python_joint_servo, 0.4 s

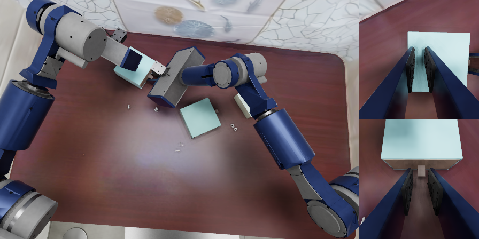R joints -54 112 78 -44 13 56 -41, 545 87 22, 31 49 -82, 84 -55 0, 20. L joints -128 -103 118 -64 -8 82 0, 604 165 51, 29 -18 -94, -53 -85 0, 13. Camera 306 43 607, 18 -5 -98, -4 -100 4
right.servo_j([-0.943, 1.956, 1.354, -0.766, 0.220, 0.971, -0.707])
right.gripper.move(0.020)
left.servo_j([-2.226, -1.797, 2.064, -1.115, -0.138, 1.437, -0.004])
left.gripper.move(0.013)

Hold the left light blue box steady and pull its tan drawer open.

right.servo_j([-1.045, 1.907, 1.300, -0.980, 0.232, 1.074, -0.684])
right.gripper.move(0.006)
left.servo_j([-2.233, -1.802, 2.066, -1.096, -0.135, 1.440, -0.010])
left.gripper.move(0.012)
